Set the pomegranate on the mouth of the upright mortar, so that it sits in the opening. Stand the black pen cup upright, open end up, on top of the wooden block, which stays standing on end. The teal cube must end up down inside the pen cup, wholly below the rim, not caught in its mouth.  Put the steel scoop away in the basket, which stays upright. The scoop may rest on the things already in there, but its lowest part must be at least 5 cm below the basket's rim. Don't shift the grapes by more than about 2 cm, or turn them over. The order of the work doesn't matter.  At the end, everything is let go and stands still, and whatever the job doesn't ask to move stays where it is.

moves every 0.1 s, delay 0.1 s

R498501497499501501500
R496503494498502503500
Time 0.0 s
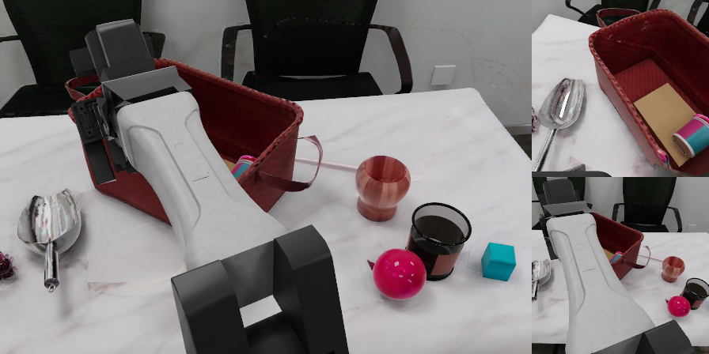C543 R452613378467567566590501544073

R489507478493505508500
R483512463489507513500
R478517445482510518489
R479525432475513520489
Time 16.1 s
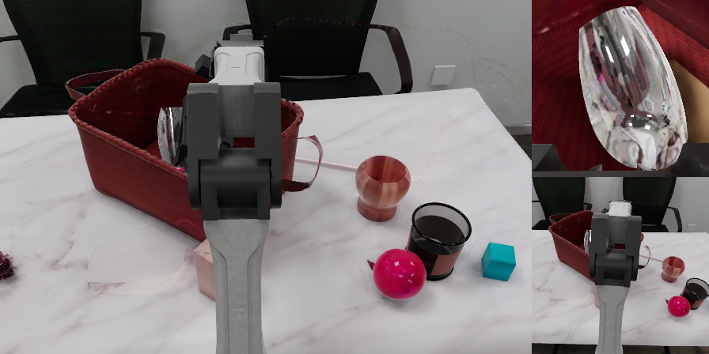C543 R463640411438575524579558519037

R508456495498505497500
R513440495500510496500
R529430490501518494500
R543426483501525493500
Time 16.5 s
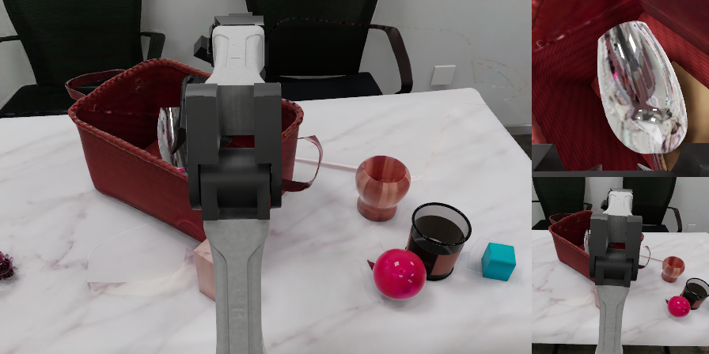C543 R464630411441577525581557517037

R565430477502533491500
R579434475504539490500
R584451471503542490500
R582466470501543491500
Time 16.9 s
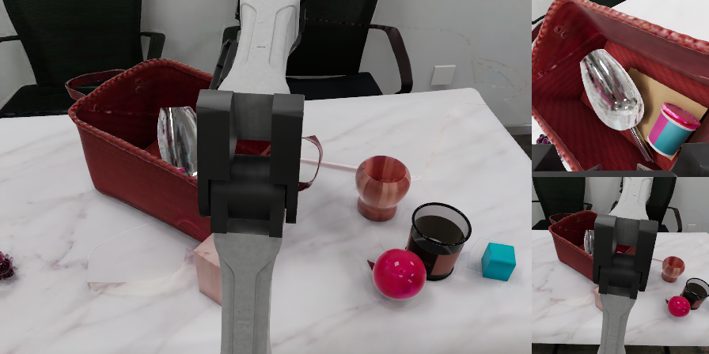C543 R483612408458580543587549493037

R578484469498542493507
R577494472496542493507
R577499474496543493509
R577499476497543492500
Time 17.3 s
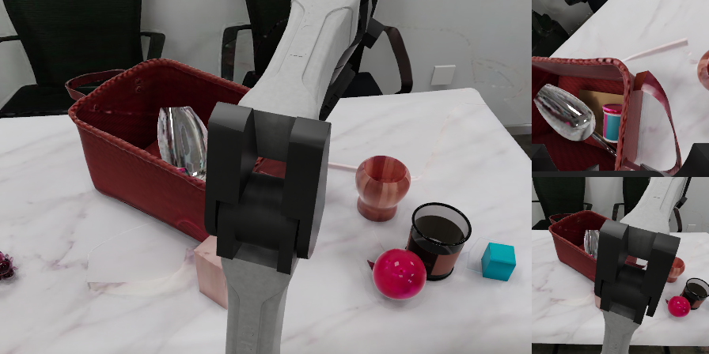C543 R509609400484585551580541456044

R576500475497543492508
R576499475497543492505
R577503475496543492508
R578508475494542493505
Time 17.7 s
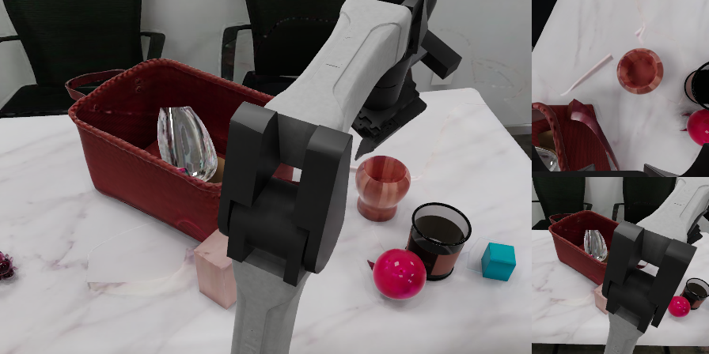C543 R533613393509589544558532425052

R580516475492542495508
R582523476490542496505
R580529474489541498505
R577531471488539499500
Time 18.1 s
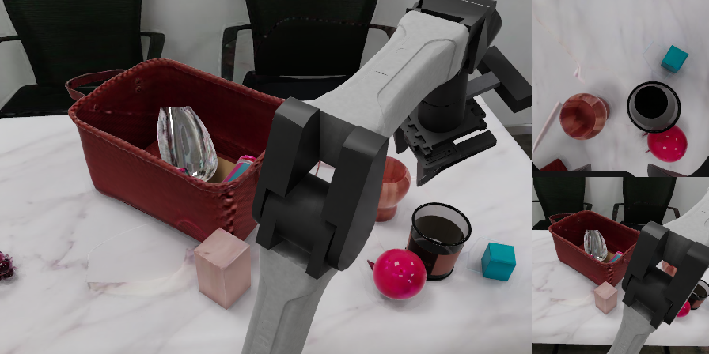C543 R558620387528592528524521405060

R571533472489535500500
R565534473490532500500
R552534477491526500500
R542532482493521500500
